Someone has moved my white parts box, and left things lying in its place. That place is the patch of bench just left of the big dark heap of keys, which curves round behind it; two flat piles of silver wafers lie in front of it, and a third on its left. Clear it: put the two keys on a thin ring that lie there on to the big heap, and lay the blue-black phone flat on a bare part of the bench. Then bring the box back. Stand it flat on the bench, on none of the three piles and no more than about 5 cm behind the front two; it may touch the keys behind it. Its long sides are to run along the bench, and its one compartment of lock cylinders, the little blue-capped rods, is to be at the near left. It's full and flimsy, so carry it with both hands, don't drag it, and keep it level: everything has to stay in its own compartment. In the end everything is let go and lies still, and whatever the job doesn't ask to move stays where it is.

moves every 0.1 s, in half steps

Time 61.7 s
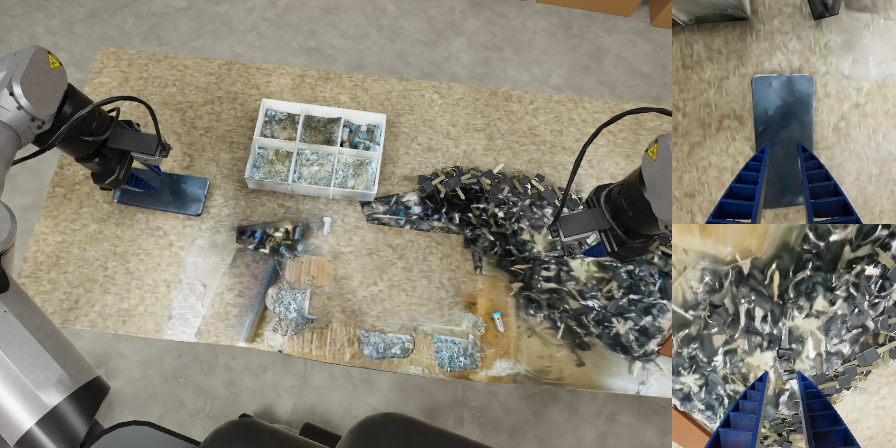C570 R614694313500600500482500598028e600615249 L425699343534594495484501401028e412619284

hold
hold
L506502505503506501500e506502505
L524504516508522504500e516498512
L548506533517542507500e530494522
L573502550525560513500e543486528
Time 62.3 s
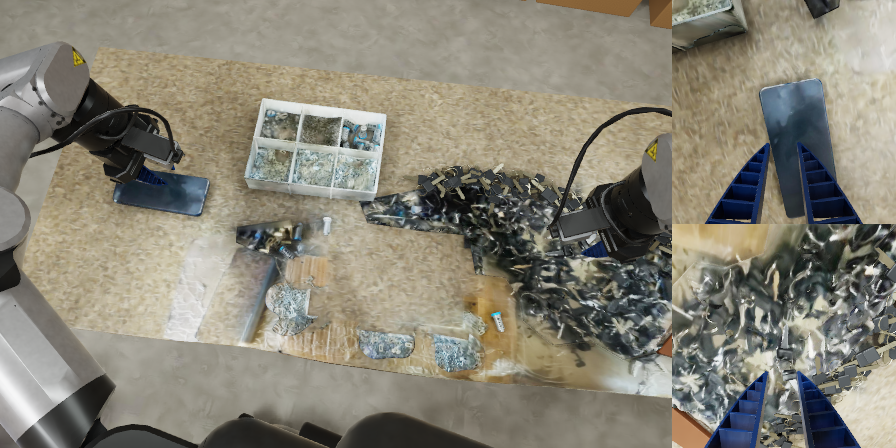C570 R614694313500600500482500598028e600615249 L431700348529596497463508408028e416617287

L586494561533574517500e554478531
L600482569538584520500e562470529
L600470571539586525500e567462525
L600458571540588527500e569456520
L595446567539586530500e567452512
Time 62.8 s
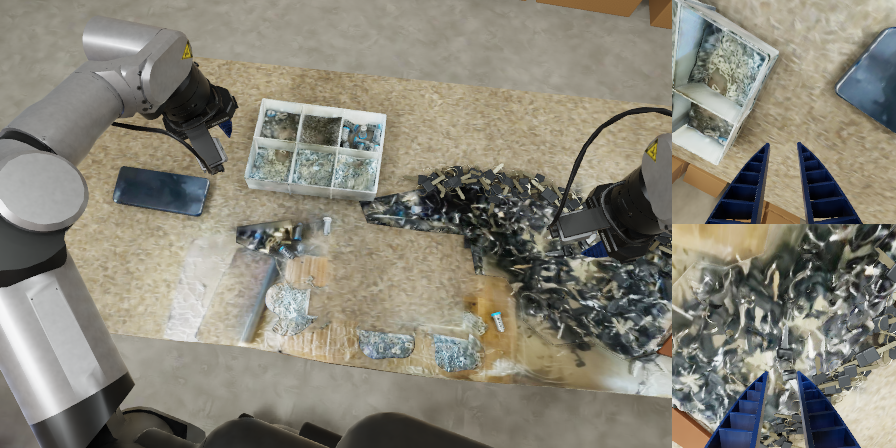C570 R614694313500600500482500598028e600615249 L455693366512598516407517467028e430610293

L583440557537576530500e563450505
L572442548531566526500e558448498
L553452536524550522500e553452496
L531468519515528514500e542458493
L514488506506510505500e532466494
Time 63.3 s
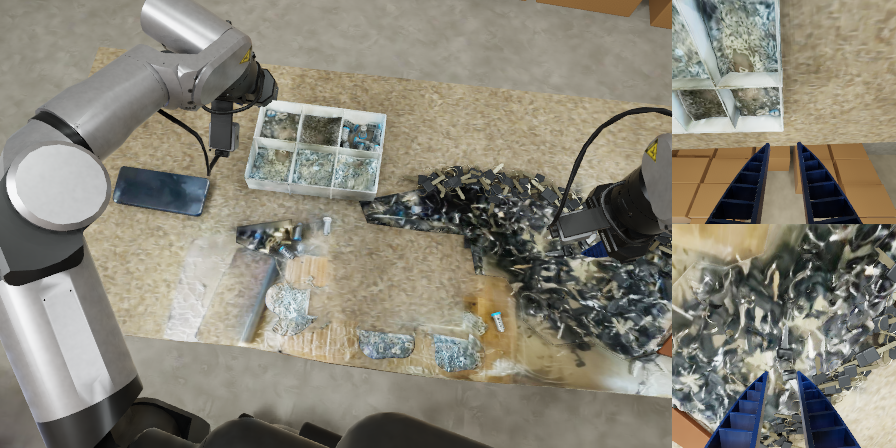C570 R614694313500600500482500598028e600615250 L469682376505594534401501513028e438604294

L504498501e528472495
Le528472495
Le528472495
Le528472495
R485502511501492497500e493500504
R444506541504472492500e473504521
R384508579508444487500e441508540
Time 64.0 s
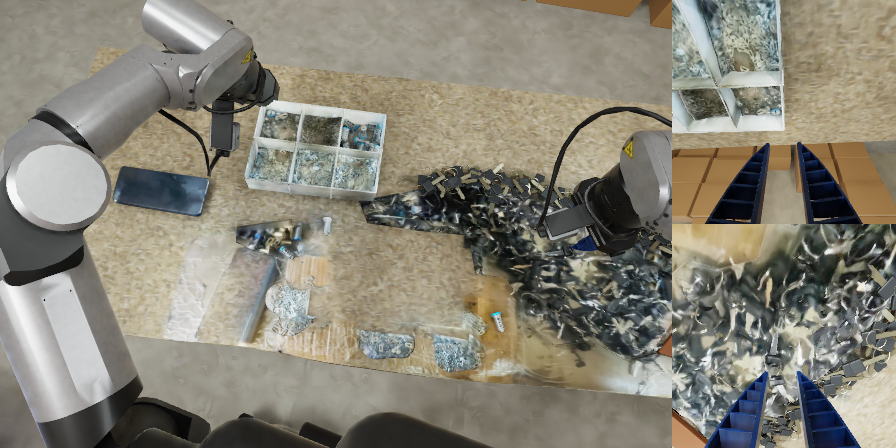C570 R607694319505600502468500595028e596616252 L469682376505594534401501513028e438604294

R323510602514420485500e415510550
R275508605517406482500e396512550
R244504592519402481500e384514545
R228500569520404485500e381516536
R246498541519414488500e392516522
